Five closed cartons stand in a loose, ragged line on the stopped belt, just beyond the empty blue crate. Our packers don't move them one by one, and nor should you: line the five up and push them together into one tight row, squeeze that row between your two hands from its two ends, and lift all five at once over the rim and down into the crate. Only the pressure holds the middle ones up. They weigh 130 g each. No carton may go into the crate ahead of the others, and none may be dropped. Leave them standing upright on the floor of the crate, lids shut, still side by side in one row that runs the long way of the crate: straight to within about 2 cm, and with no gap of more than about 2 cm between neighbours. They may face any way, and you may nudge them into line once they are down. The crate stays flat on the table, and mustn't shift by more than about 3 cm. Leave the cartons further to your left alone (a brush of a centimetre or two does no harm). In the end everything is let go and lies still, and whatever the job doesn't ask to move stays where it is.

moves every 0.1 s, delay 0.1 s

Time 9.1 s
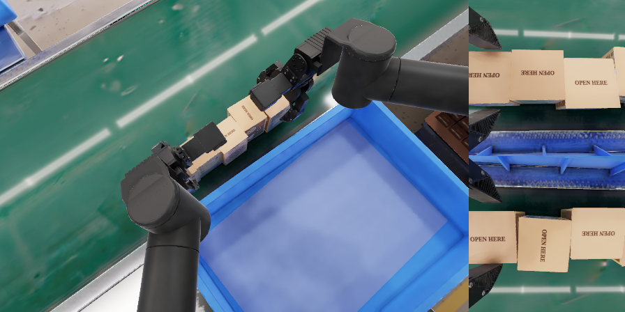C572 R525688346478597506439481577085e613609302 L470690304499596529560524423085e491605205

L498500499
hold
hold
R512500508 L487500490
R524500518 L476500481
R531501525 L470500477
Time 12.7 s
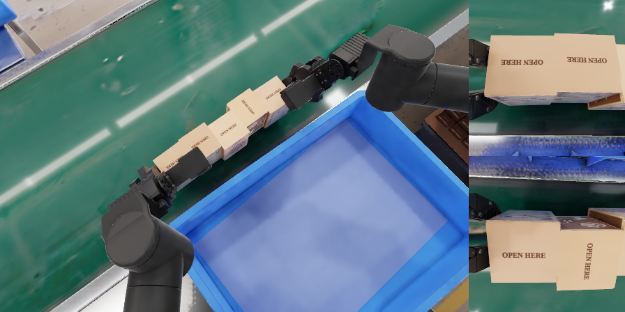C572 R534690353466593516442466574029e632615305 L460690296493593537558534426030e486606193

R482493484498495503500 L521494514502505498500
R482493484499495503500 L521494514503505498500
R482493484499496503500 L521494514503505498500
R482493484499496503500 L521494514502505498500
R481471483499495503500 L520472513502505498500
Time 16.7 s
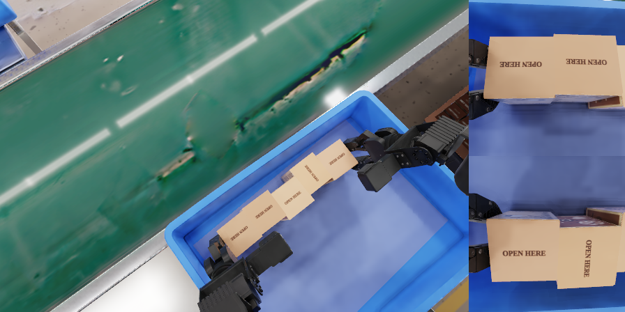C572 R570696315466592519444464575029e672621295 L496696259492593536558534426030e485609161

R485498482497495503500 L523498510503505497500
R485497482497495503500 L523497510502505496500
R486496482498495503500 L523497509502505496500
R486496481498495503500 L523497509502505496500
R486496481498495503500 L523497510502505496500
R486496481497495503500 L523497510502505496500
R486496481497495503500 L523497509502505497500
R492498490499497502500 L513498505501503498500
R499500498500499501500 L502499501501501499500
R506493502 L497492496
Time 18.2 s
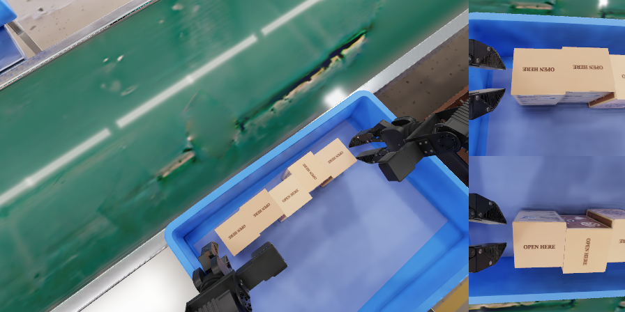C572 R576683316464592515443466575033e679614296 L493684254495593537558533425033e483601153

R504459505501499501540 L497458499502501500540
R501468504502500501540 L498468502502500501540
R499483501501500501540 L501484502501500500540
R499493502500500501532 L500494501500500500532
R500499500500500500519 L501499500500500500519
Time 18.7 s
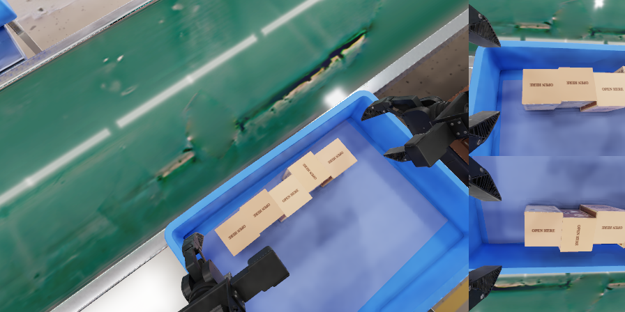C572 R577668318463592515443465574095e682607298 L491669253496592539557534425094e483594149

R501500501501500500508 L501499501500500500509
hold
hold
hold
hold
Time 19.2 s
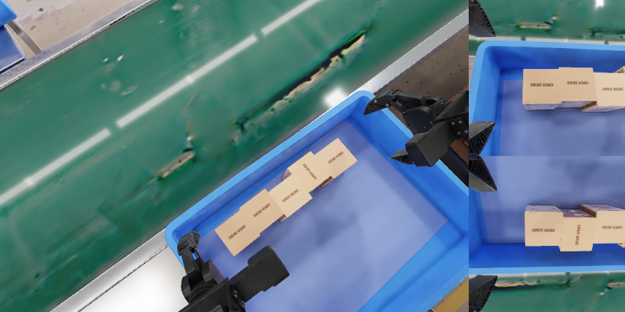C572 R577668318463591515443464574108e682606298 L491669253496592539557534426109e483594149

hold
hold
hold
hold
hold
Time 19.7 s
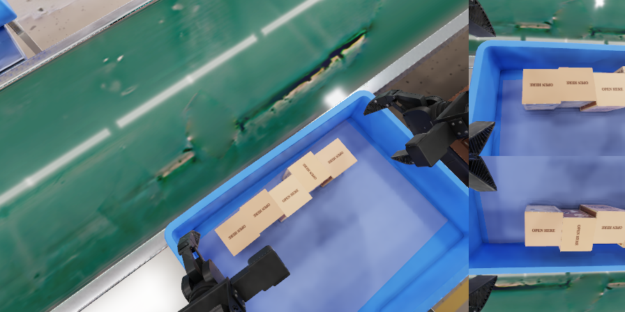C572 R578668318463591515443464574108e682606298 L491669253496592539557534425109e483594149

hold
hold
hold
hold
hold
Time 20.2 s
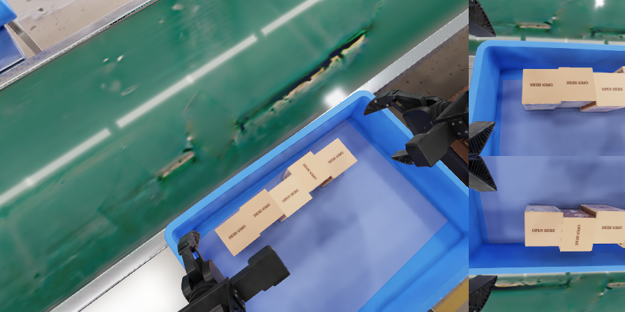C572 R578668318463591515443464574108e682606298 L491669253496592539557534425109e483594149

done
